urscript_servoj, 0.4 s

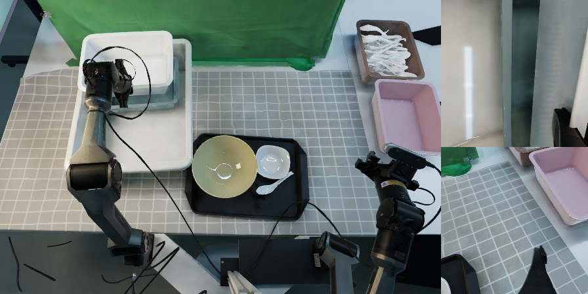R joints -25 40 -42 2 42 -2, 218 -387 275, 74 -32 -59, -39 -92 0, 53. L joints 6 108 -104 1 65 -93, 480 350 205, 44 7 -90, 89 8 44, 6. Camera -26 43 943, 38 0 -93, 2 -100 1
servoj([-0.4361, 0.6956, -0.7356, 0.0267, 0.7355, -0.0282]) # right
rq_move(119) # right
servoj([0.0984, 1.8918, -1.8115, 0.0206, 1.1365, -1.6209]) # left
rq_move(238) # left

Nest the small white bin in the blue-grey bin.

rq_move(117) # right
servoj([0.0978, 1.9047, -1.7836, 0.0156, 1.1051, -1.6211]) # left
rq_move(255) # left
